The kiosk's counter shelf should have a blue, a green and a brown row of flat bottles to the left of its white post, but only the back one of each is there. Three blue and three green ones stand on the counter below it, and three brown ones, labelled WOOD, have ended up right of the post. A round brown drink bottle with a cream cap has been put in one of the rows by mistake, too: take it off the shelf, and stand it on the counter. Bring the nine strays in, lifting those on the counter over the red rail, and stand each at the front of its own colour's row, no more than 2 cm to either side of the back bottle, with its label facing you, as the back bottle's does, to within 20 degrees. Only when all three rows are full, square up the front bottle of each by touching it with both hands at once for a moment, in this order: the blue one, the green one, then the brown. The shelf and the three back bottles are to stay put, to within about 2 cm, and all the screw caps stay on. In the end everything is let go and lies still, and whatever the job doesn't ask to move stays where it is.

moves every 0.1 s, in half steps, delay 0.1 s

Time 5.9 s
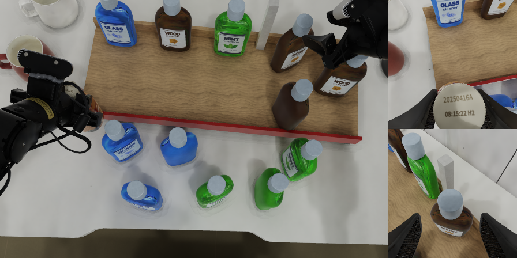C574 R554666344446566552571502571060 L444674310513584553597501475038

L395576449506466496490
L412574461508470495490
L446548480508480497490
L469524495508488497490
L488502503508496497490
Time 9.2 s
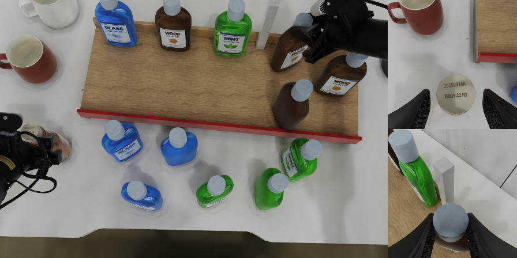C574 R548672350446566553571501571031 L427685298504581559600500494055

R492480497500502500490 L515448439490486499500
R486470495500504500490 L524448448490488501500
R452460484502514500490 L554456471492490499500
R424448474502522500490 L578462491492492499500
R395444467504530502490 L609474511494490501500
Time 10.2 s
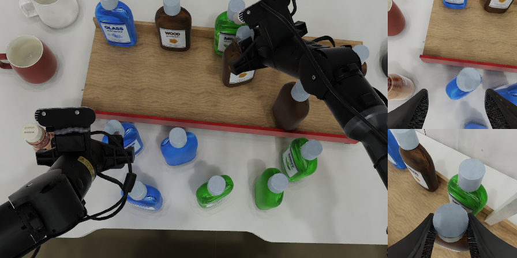C574 R517669340463571559586503551031 L464672297503582557600496501060

R390462529514534503490 L511514509501492506500
R382470534512538503490 L496510502499494506500
R390480529510540503490 L492506499499496506500
R402484526510540503490 L492506499499496506500
R436482524510532503490 L492508499499496506500
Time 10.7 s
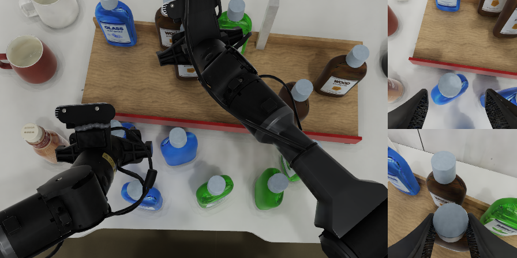C574 R492671345479570568596500529031 L466672298501582558600496503060

R464476521510524501490 L490508499499496506500
R489468517510514501490 L490506499499498506500
R503466514510508501490 L494504499
R511466513508504501490 L496502498
R509464511508502501490
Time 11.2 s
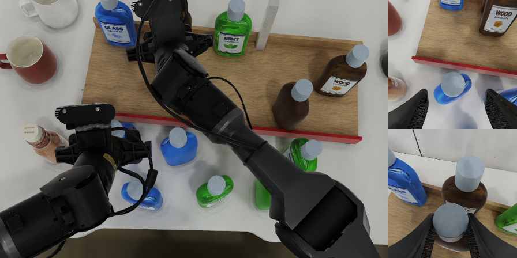C574 R487672346486570570598500519031 L465673298498582557600499505060

R509464511510502501490
R509464509510502501490
R507468509508500501490
R505472508506500501490
R502474504506500503490
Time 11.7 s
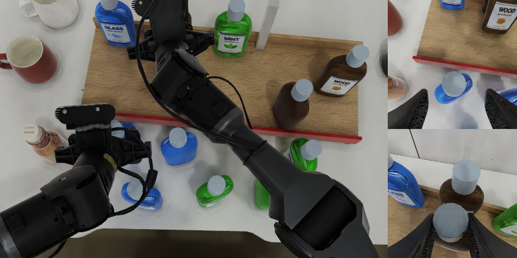C574 R487671347487568572598499519031 L465673298498582557600499505060

R502480502
R502488502
hold
R498508500
R498508498
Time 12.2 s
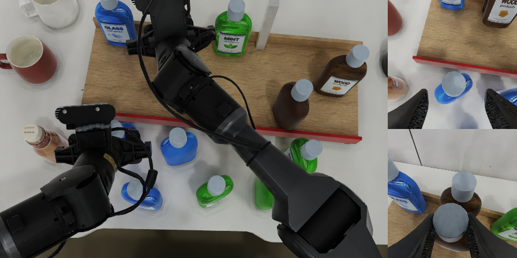C574 R487667347486566574598500519031 L465673298498582557600499505060

R498508498
R500506500
hold
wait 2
R502508502 L499516510
R504514506 L498530520
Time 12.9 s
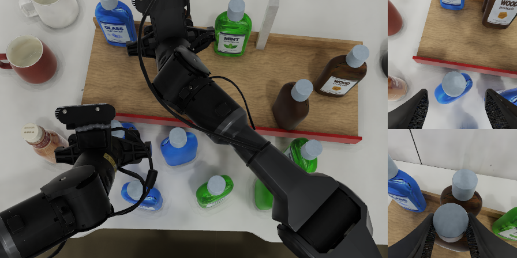C574 R487668347486566573598500519031 L465673298498582557600499505060

R506518505502500502490 L497546530
R506518505 L499554536
R506512505 L501546532500500498491
R504504504 L502536526502498496491
R504498502 L501522516502498496490
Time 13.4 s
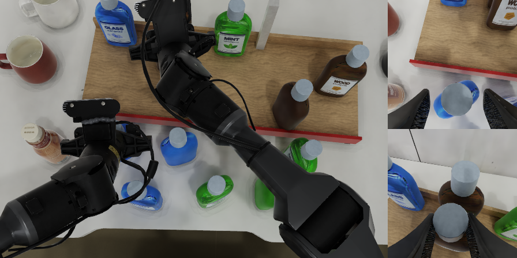C574 R488672347485566574598500520031 L464682303496582557600502504052

R504496502 L501512510502498496494
R504498502 L503506506500498498493
R504498502 L502504502
R504502502500500500514 L500502502500498496473
R504506502498500498513 L500498504500498496474
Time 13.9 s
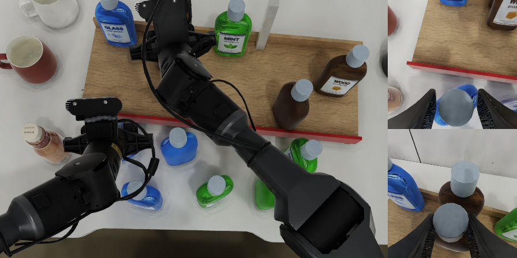C574 R488672348485565574598500520032 L465683304496582557600502504037

R504506500498500498510 L502498504500498496486
R504518498 L502498502500500496487
R505522494494502497500 L502494502500500498487
R505522490494502497500 L502490502
R508514477494500497500 L502480502
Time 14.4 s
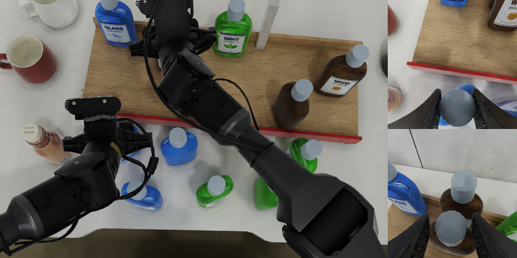C574 R488669348484563576598502520042 L464683304497582557600501504031

R511510467494500495500 L502470502500502498490
R520508452489494493500 L501440508502512496490
R527506441487490491500 L495412512502520496490
R543514420479476488500 L492388523504530496490
R558522405473464484500 L493380531504538496490
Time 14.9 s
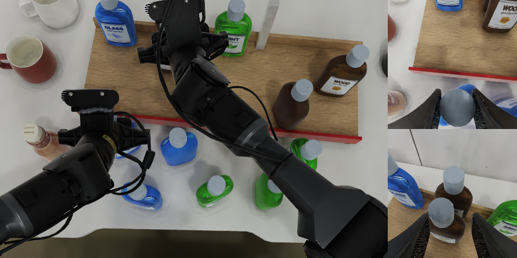C574 R493664340481565574597499525043 L464675306501583555600501496031

R573532389470452482500 L494400551504540496490
R586536384470448482500 L500422570506542496490
R588538380475446486506 L502450598506542496490
R584536376479444488506 L509472624508544495490
R580536377481444492510 L512488641509548493490
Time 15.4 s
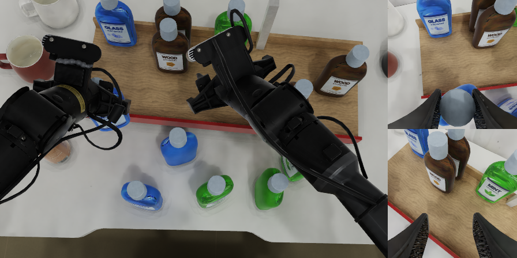C574 R511664318466577554582496557048 L460665321514585551595502470031

R578536377483444491507 L511492648511548493490
R578538375485442493508 L509492634511546493490
R579540369486442495505 L506490620511540493490
R575542367488440499500 L507484586511530493490
R573542365488438503500 L507480558509522493490
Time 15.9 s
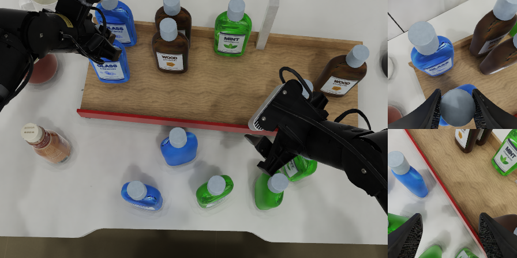C574 R531666295453580537556494583058 L459670347529585544583501444031

R560542380489442507500 L511474529507512493490
R549542395489448511500 L511468513507506491490
R526538424489460513500 L511466507507502491490
R507532443489470513500 L511466507507502491490
R491522465489482511500 L511466507509502493490
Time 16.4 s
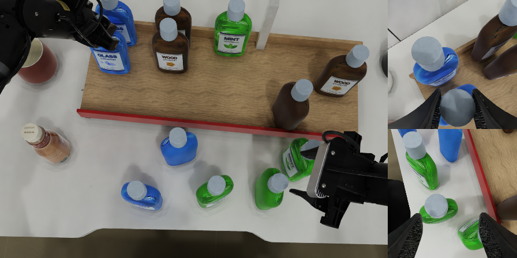C574 R543672279443579522529495595058 L460671349532585542580499440031

R486514475491490511500 L509466507509500493490
R484510479489494511500 L506470505507500493490
R484508481489496509500 L504474506508500495490
R485508483489496509500 L502478504506500497490
R485508483487496509500 L500486502
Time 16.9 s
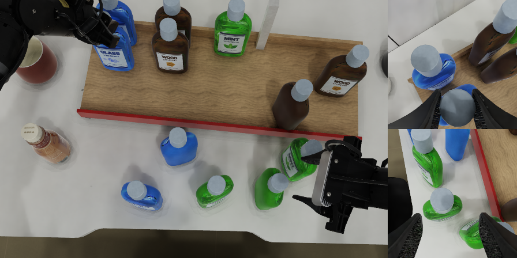C574 R543673278442579521527495596058 L461668350535583544579499439031

R487508485489496507500 L500492502
R491506491492498505500
R496506496494498503500
R498504498
hold
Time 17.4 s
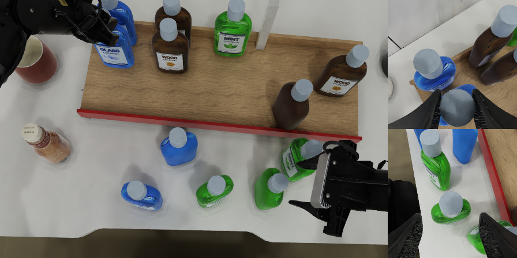C574 R542673276439578516526501597058 L461667350535583544579499439031

hold
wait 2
R490514505500498500500 L494508504
R481528508500494500500 L491516511502500502490
R471542513502494500500 L489524511
R463548515502494500500 L491532509
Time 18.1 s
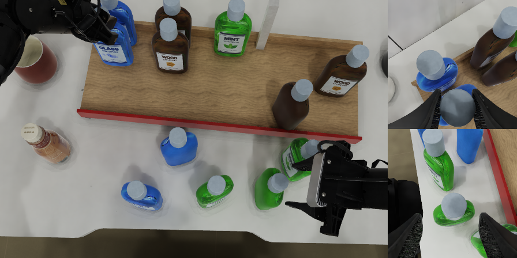C574 R539677276438577512523502597058 L460667351534581547580501439031

R469542513504496500493 L496534504
R475532510504498500493 L500532500
R487518507504500500490 L502526498
R493508507502502498494 L502522498
R498504504502502498493 L502520498
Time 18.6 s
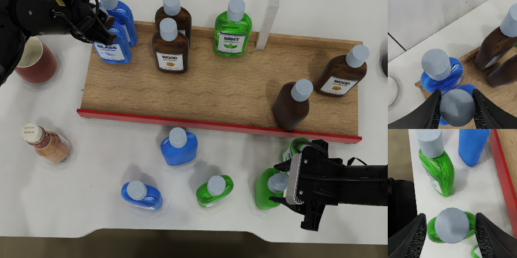C574 R535683277438577512521501598047 L459669352534581547580502439031

R498502502500502498495 L502520498
R500500504502502498472 L502524498496500500514
R500498504502502500474 L502524498496500500513
R502498504502500500486 L500516498496500500509
R502498502502500500486 L499520492494502501500
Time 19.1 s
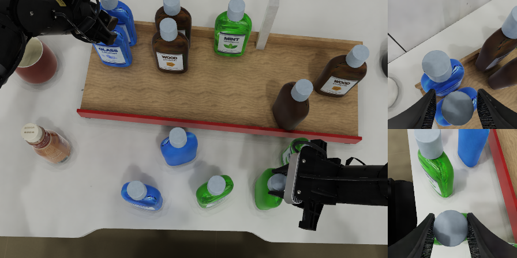C574 R534683278438577513521501598031 L460669353535580549580502440043

R502494502502500500486 L497518486492502501500
R500490502 L495514484492502503500
R499480506502504500490 L490500475492502503500
R497468510502506500490 L487488463492504503500
R491446533502522500490 L495486438488512505500
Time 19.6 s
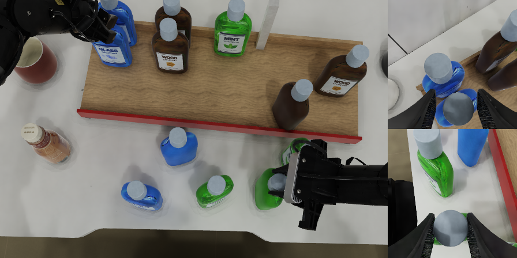C574 R535683278438578513522502597031 L459667353535579550580502440043

R482424552504536500490 L507490419487522507500
R474408572506552501490 L533508395483536511500
R473400589508564501490 L554522381483546513500
R474404601510568501490 L580536359481560514505
R477408602510570503490 L593544344481568514505
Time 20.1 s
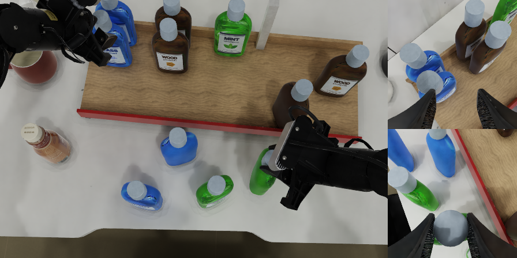C574 R530670290447580529552503585031 L465663336540582540565505424045

R479428610510570503490 L599548337483574511511
R480444614510570503490 L598548333485576509508
R480456622510570503490 L589548348487570507509
R479462626512570505490 L578546359489562507505
R479468630514572505490 L555542397488544505500
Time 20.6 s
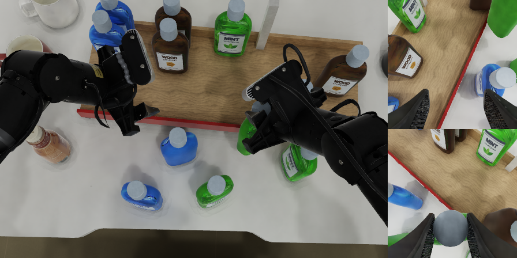C574 R525665310469582548585502552031 L485668308550585515524504403059

R477470632514574505490 L538540427490530505500
R477474630514578505490 L516532456490516505500
R479478626512580503490 L506526471492510505500
R483480608512574503490 L500522480492506505500
R490480589512566503490 L498520482492504505500
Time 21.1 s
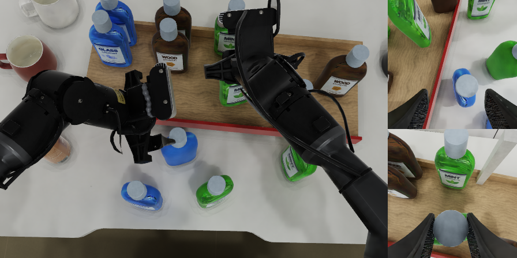C574 R519669335500581558600500501031 L490670301552585509512503401059

R497476560512548501490 L498520482492504505500
R502470542512534501490 L498520482492504505500
R504464524512518501490 L499518484492504505500
R505458516512508501490 L499512488494502504500
R505456512512502501490 L497510492496502502500
